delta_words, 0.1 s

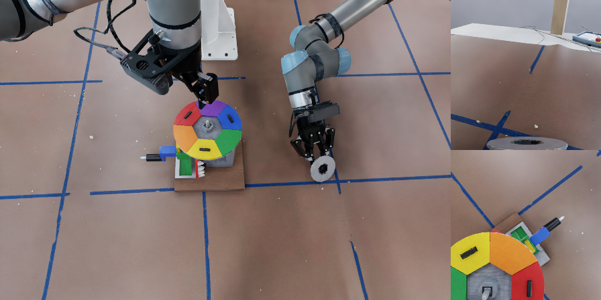R -63 507 367, 0 100 0, -83 -1 56, 86. L 312 775 334, 30 53 -80, -93 -1 -36, 35. Camera 804, 4 90 43, 100 -4 0

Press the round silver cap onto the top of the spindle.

R right 0 open 1 L up 20 near 1 tipaway 0 close 35
